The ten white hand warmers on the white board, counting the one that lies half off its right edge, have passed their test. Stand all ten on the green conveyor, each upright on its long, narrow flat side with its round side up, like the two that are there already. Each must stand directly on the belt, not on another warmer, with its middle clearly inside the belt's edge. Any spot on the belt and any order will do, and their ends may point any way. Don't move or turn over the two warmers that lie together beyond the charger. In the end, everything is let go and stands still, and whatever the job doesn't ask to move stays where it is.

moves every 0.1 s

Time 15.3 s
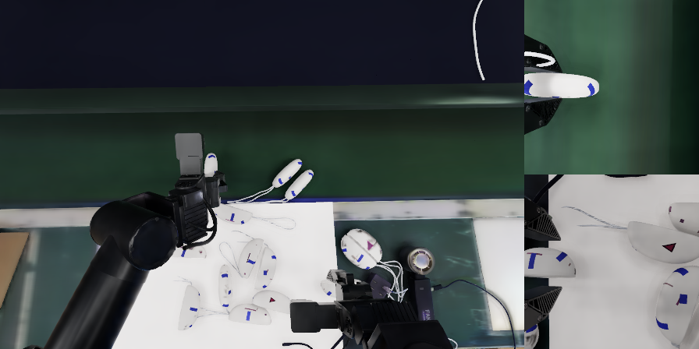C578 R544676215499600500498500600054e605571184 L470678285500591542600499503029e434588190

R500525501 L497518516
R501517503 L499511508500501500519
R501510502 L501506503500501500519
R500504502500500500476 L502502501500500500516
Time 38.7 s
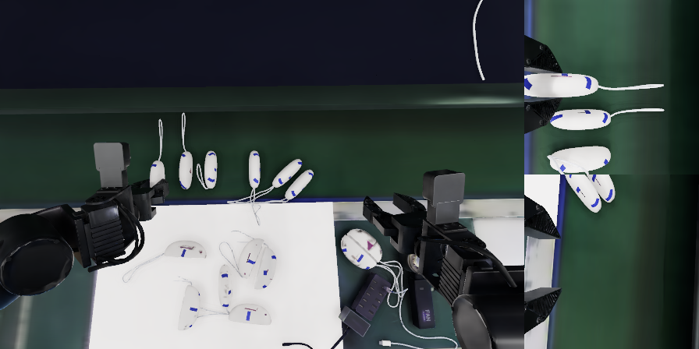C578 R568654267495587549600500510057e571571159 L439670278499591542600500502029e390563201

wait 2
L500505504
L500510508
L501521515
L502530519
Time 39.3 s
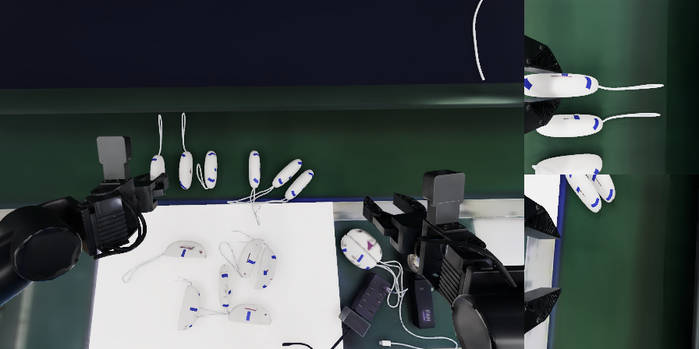C578 R568654267495587549600500510057e571571159 L438675283498590543600500503029e393566203

L504530515
L504525510
L504517503
L504512497
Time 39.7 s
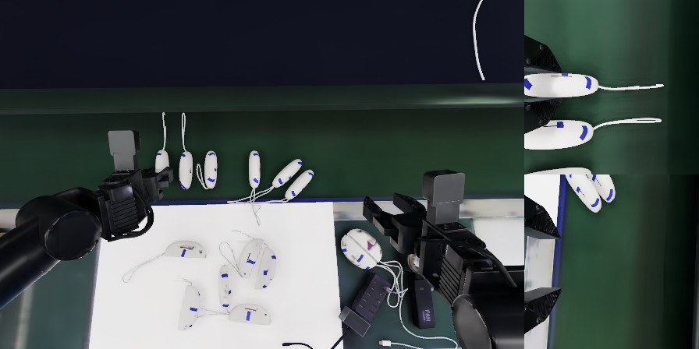C578 R568654267495587549600500510057e571571159 L438683288498590543600500503029e398572206

L505507495499501499520
L505505494499501499519
L505500492499501500516
L504497491499501500506
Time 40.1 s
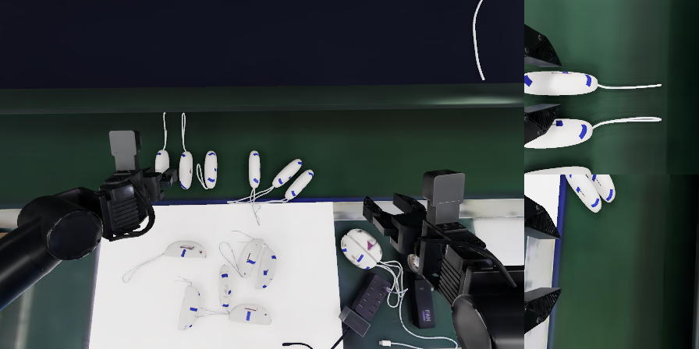C578 R568654267495587549600500510057e571571159 L438683288499590543600500503046e398571206

L504484484498502500518
L503472479498502500516
L505470468497502500513
L508474457495503500505
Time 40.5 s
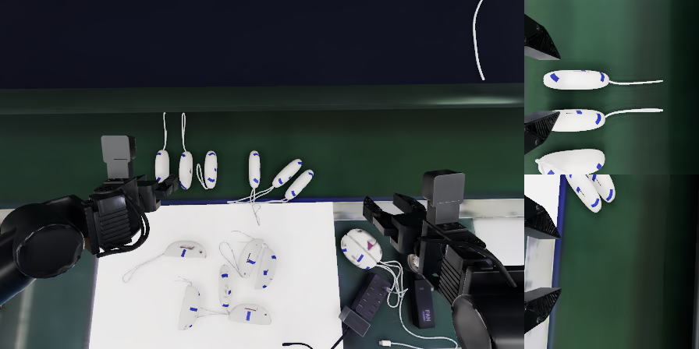C578 R568654267495587549600500510057e571571159 L441673279500591540600500502062e392566202

L515486441491504500500
L517495433489505501500e494490481
L521500427487506501500e498494480
L522500427487505500500
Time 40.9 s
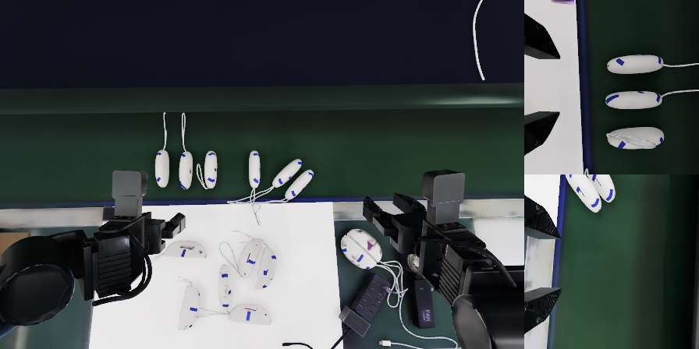C578 R568654267495587549600500510057e571571159 L447669255500596527600501496062e389561196

L522499428487505500500
L523501423486506500500
L525500422486506500500
L525499422487506500500
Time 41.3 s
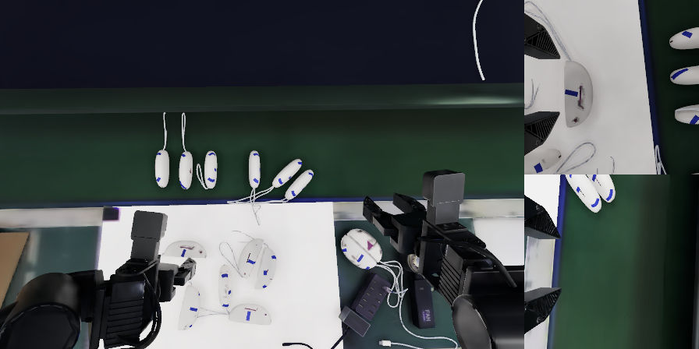C578 R568654267495587549600500510057e571571159 L453669232499599513600502490062e389560191

L524499432488505499500
L520500441490504499500
L512500464494502499500e506502487
L508499477496502499500
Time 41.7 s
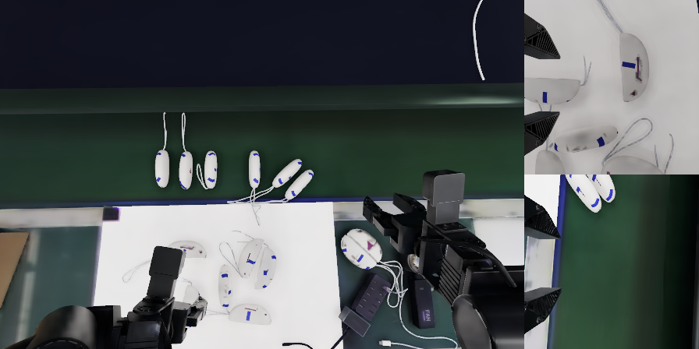C578 R568654267495587549600500510057e571571159 L460669211500600501599500485062e392561186

L503499491
L501499497
L501500498
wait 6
R498500499500499502494 L501504498
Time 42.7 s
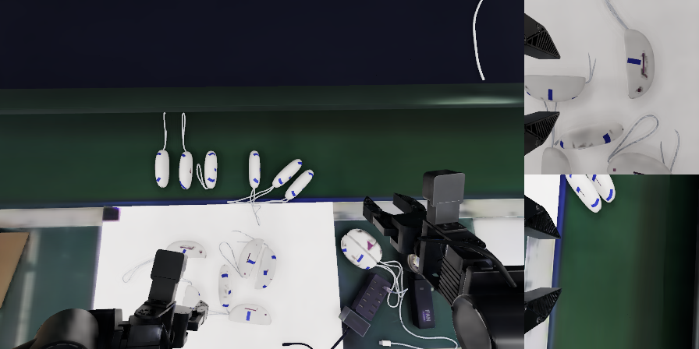C578 R568654267495587549600500510057e571571159 L461669210501600500599499484062e392561185

R495500497499499503494 L502508498
R490501494498498506495 L503519496499501500500
R483500492497496509500e522497502 L505527494499502500500
R483500491496496510500e527496504 L505528494
